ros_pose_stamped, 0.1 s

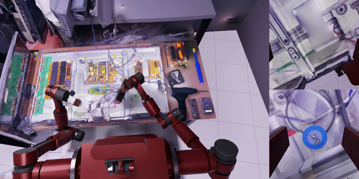R 480 57 57, 16 31 -94, 90 -43 1, 62. L 428 346 138, 16 -9 -98, -49 -87 0, 91. Camera -4 -47 1244, 40 -1 -92, -7 -100 -1
right_pose: {position: {x: 0.4802, y: 0.0566, z: 0.0566}, orientation: {x: -0.831, y: -0.527, z: -0.152, w: 0.093}}
right_gripper: {position: 0.0619}
left_pose: {position: {x: 0.4280, y: 0.3461, z: 0.1377}, orientation: {x: 0.963, y: -0.253, z: 0.088, w: 0.024}}
left_gripper: {position: 0.0915}

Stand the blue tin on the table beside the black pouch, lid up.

right_pose: {position: {x: 0.4789, y: 0.0565, z: 0.0372}, orientation: {x: -0.833, y: -0.525, z: -0.149, w: 0.093}}
left_pose: {position: {x: 0.4280, y: 0.3463, z: 0.1376}, orientation: {x: 0.963, y: -0.254, z: 0.088, w: 0.024}}
left_gripper: {position: 0.0919}
